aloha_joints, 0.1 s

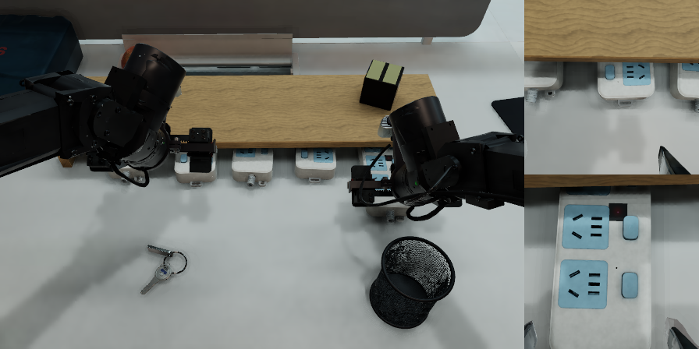R joints 19 94 56 -20 11 16, 385 -210 51, 52 -2 -85, -2 -100 1, 84. L joints -29 95 75 -38 -17 -23, 392 143 125, 55 1 -83, 0 -100 -1, 87. Camera -37 0 607, 64 0 -77, -1 -100 0
[-0.511, 1.653, 1.306, -0.656, -0.302, -0.407, 1.00, 0.326, 1.644, 0.978, -0.346, 0.185, 0.286, 0.96]

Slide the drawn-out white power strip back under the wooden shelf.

[-0.511, 1.653, 1.306, -0.656, -0.302, -0.407, 1.00, 0.341, 1.607, 0.956, -0.329, 0.205, 0.312, 1.00]
